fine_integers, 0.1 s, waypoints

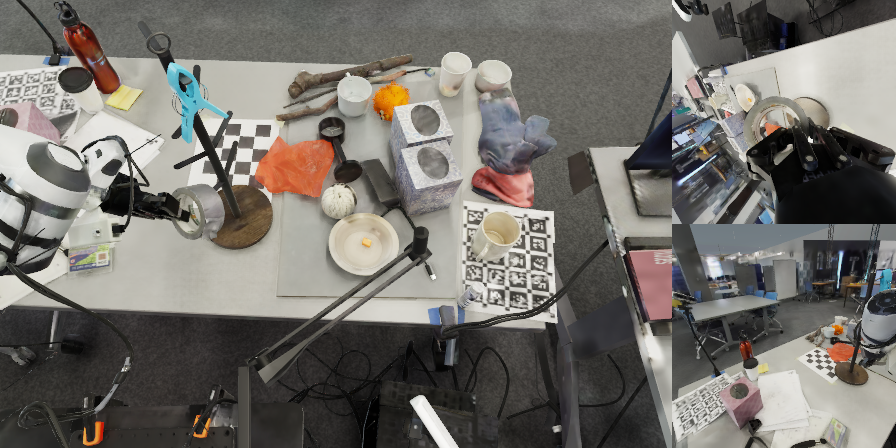R 541 -56 183, 9 -56 -82, 19 82 -54, 17. Camera 109 -359 997, 45 -1 -89, -2 -100 0
54137,-5572,18337,2342,28625,-8771,1730

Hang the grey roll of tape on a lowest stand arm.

56255,-5892,17399,2420,28384,-8730,0
